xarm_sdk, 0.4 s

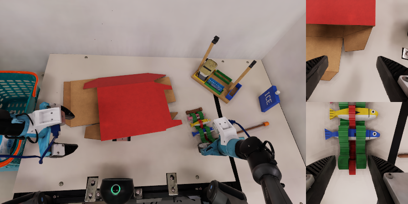R 187 -311 21, 35 9 -93, 25 -97 0, 63. L 221 200 89, 16 -59 -79, -98 -19 -5, 92. Camera 2 -1 711, 47 -12 -88, -5 -99 10
right.set_servo_cartesian([186.8, -311.2, 21.4, 179.8, -21.3, 14.8])
right.set_gripper_position(578)
left.set_servo_cartesian([220.8, 199.6, 89.2, -176.6, -37.4, -80.9])
left.set_gripper_position(845)

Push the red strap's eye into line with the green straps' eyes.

right.set_servo_cartesian([186.8, -310.7, 23.5, 180.1, -21.1, 14.5])
right.set_gripper_position(590)
left.set_servo_cartesian([220.6, 199.6, 89.2, -176.6, -37.3, -80.9])
left.set_gripper_position(848)
